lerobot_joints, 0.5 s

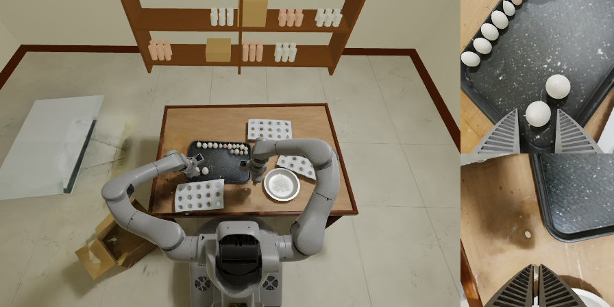R joints 70 -25 -133 -109 95 -56 13, 423 -114 81, -1 -1 -100, 97 -25 -1, 6. L joints -42 68 106 -121 -71 62 3, 527 236 56, 36 -9 -93, -80 -54 -26, 52. Camera -145 17 1382, 51 1 -86, -1 -100 -1
{"right_j1.pos": 70.4, "right_j2.pos": -25.4, "right_j3.pos": -132.9, "right_j4.pos": -109.2, "right_j5.pos": 94.9, "right_j6.pos": -55.8, "right_j7.pos": 13.0, "right_grip.pos": 5, "left_j1.pos": -41.9, "left_j2.pos": 68.1, "left_j3.pos": 105.6, "left_j4.pos": -121.5, "left_j5.pos": -70.6, "left_j6.pos": 61.6, "left_j7.pos": 3.1, "left_grip.pos": 43}

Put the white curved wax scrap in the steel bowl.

{"right_j1.pos": 74.2, "right_j2.pos": -36.6, "right_j3.pos": -140.1, "right_j4.pos": -113.6, "right_j5.pos": 80.3, "right_j6.pos": -52.7, "right_j7.pos": 22.1, "right_grip.pos": 4, "left_j1.pos": -47.3, "left_j2.pos": 67.1, "left_j3.pos": 103.0, "left_j4.pos": -124.6, "left_j5.pos": -74.1, "left_j6.pos": 67.8, "left_j7.pos": 1.7, "left_grip.pos": 25}
